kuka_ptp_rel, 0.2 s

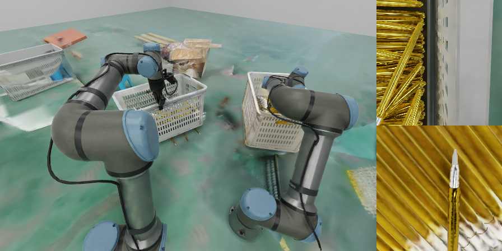R joints -122 -129 -68 -65 103 -239, 619 -757 135, 21 12 -97, -47 88 0, 43. L joints -101 -108 -72 -95 89 61, 560 27 297, -8 -2 -100, -95 -30 9, 10. Camera -183 33 840, 71 -16 -68, -21 -98 0

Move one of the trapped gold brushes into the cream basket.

R: PTP_REL {A1 -0.02, A2 -0.01, A3 0.23, A4 -0.35, A5 0.00, A6 0.02}
R: GRIP(55.9)
L: GRIP(0.3)
